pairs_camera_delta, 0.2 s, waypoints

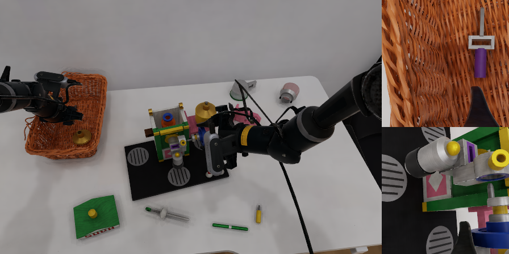R 33 22 665, -65 -2 76, -18 -96 -19, 49. L -377 -28 812, -9 18 98, 98 17 6, 38. Camera 695, 0 -60 -80

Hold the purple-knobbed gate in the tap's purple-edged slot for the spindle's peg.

R: position x=-1 y=-1 z=+0 rotation rx=+0.1 ry=+0.2 rz=-0.2 grip=-44 | L: position x=+8 y=-4 z=+9 rotation rx=+0.8 ry=-5.9 rz=-11.0 grip=+13
